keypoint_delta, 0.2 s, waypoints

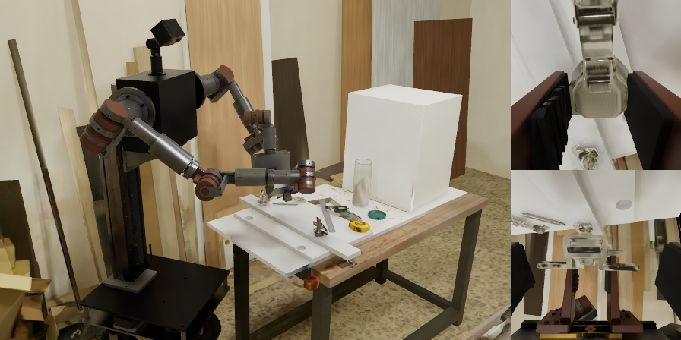R 89 695 1659, -27 64 72, -93 4 -38, 72. L 67 711 1725, 7 99 -13, -94 2 -33, 30. Camera 887, 0 34 94, 100 0 0

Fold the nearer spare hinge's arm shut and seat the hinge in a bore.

R499503503494500497505500501 L498500499504499502494500499
